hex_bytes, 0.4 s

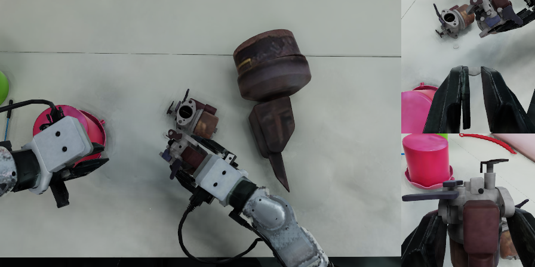R -6 601 105, -75 32 58, 57 -14 81, 54. L -130 535 92, 63 71 30, 43 -1 -90, 15. Camera 721, 3 97 23, 100 -3 0

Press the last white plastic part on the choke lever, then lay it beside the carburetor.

6DD77A89AAC72D76AED4A7F68077FE7FD7F67FFFFF
